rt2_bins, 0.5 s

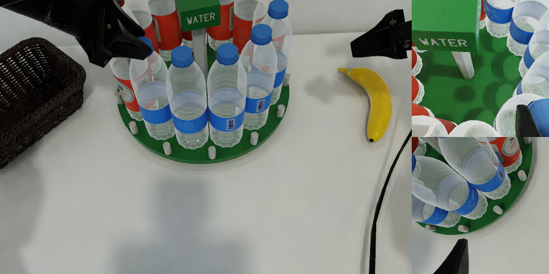R 349 -225 251, 43 52 -73, 43 -83 -34, 100. L 365 116 257, 22 -63 -75, -95 -30 -3, 29. Camera -8 10 587, 54 3 -84, -1 -100 -4

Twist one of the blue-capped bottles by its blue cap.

0 128 128 128 128 128 128 0 135 123 153 121 124 173 208
